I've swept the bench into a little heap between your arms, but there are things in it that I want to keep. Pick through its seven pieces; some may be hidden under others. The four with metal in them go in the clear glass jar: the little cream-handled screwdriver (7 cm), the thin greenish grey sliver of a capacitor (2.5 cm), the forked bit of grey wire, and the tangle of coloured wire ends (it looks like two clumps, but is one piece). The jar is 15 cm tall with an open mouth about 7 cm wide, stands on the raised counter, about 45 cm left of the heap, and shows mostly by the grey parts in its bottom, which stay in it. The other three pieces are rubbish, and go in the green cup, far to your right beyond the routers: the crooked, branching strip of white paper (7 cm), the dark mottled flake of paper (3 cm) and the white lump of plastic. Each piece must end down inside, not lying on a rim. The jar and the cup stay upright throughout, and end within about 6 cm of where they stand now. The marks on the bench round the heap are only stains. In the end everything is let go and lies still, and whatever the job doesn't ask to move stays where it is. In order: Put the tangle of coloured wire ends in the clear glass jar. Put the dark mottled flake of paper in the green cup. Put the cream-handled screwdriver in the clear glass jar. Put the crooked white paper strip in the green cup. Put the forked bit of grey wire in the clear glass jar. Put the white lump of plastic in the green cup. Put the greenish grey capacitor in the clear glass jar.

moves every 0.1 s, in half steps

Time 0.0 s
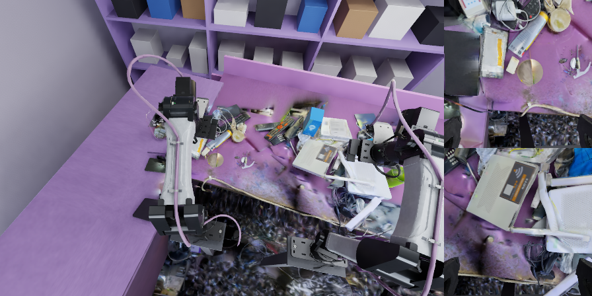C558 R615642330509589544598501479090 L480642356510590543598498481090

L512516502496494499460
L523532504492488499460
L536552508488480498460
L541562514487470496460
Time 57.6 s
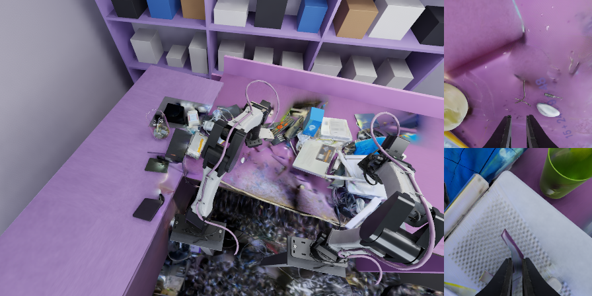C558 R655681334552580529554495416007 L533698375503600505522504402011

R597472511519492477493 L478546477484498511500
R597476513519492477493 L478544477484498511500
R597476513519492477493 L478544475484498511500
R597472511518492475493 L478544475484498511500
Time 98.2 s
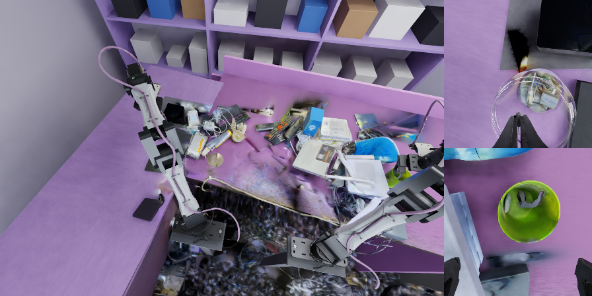C558 R685678331518598512595486473088 L421665401481590538597523494002

L502518498
L502518498
L500530502
L497538507
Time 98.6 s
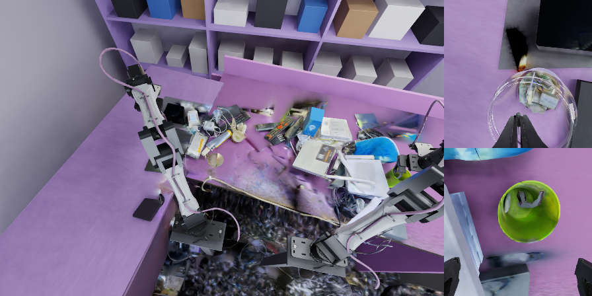C558 R685678331518598512595486473088 L421668401482591537597522494002

L496542511
L492542513
L492534513
L492526515
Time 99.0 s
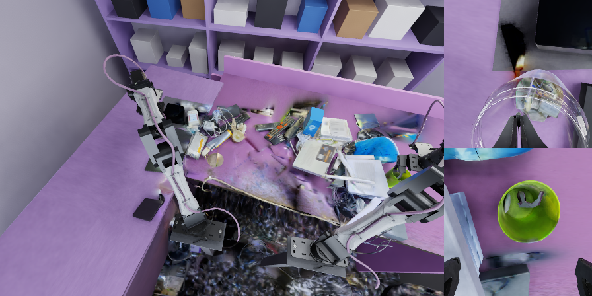C558 R685678331518598512595486473088 L421674403482592536598521493002

L494514511
L495506507
L498502502502500500514
L500500500500500500510
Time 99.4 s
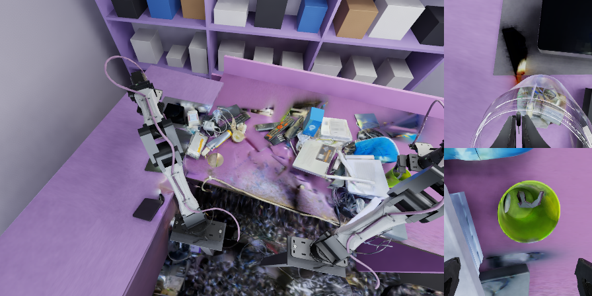C558 R685678331518598512595486473088 L420676404482591537597522494008

L500500498500500500507
hold
L501480496
L503460495
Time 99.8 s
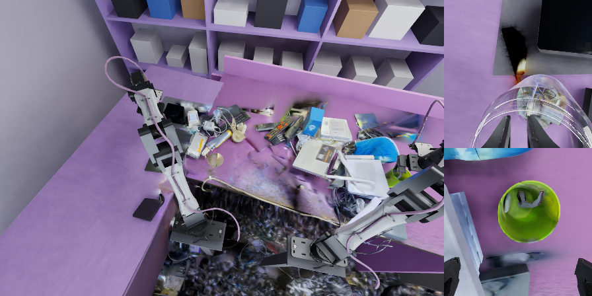C558 R685678331518598512595486473088 L420676404482591536597522494012

L508436487
L511418480
L518422463498500500524
L526422449498500498524
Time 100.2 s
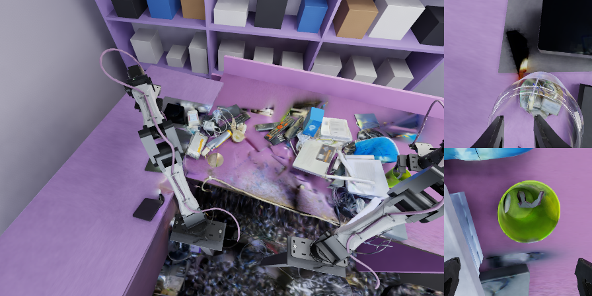C558 R685678331518598512595486473088 L421669402482592536597521494029

L530420438498500500540
L532410436502500502538
L529418441505500503540
L526438447502500502523
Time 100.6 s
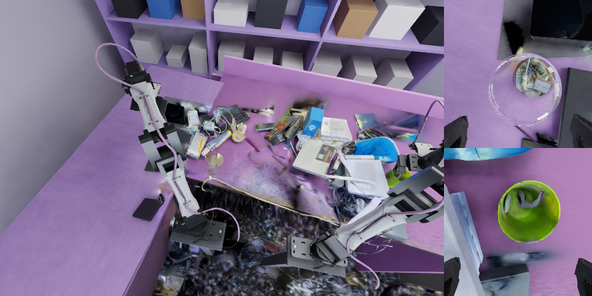C558 R685678331518598512595486473088 L424660395482591537597522494084

L519462465500500500510
L512474476
L509478482
L510478484
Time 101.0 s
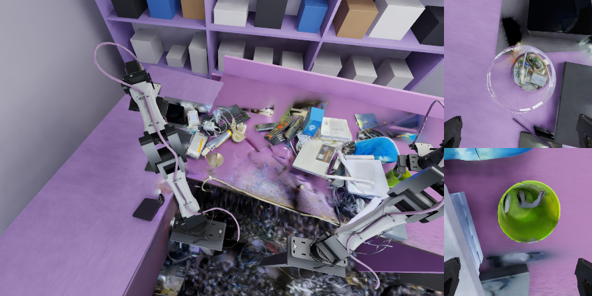C558 R685678331518598512595486473088 L425659393483592536598521493089

L508476487
L508476487
L508476489
L507478491
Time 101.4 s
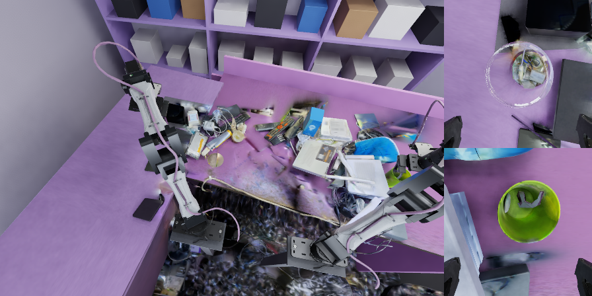C558 R685678331518598512595486473088 L426657392483592536598521493089

L503484495
L502496500
L500504502
L501506504
L501506504
L499506504
L499506504
L498504502
L499504504
L498504502
L500504502
L498504502
L498504502
L498504502
L498504502
L498504502
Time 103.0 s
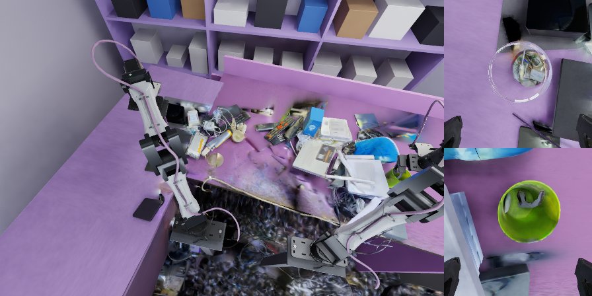C558 R685678331518598512595486473088 L426655391482591537597522494089

hold
hold
hold
hold
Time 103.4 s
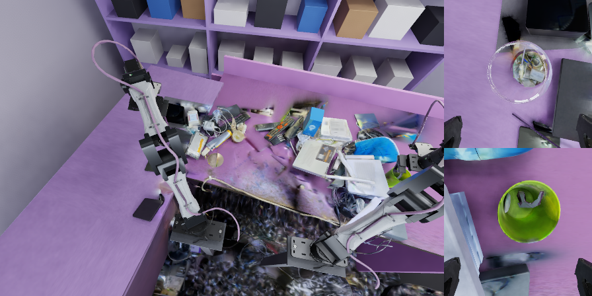C558 R685678331518598512595486473088 L426656391482592536597521494089

hold
hold
hold
hold
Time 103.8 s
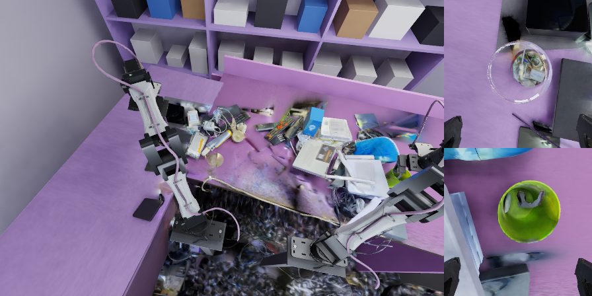C558 R685678331518598512595486473088 L426656391482592536597521494089

done
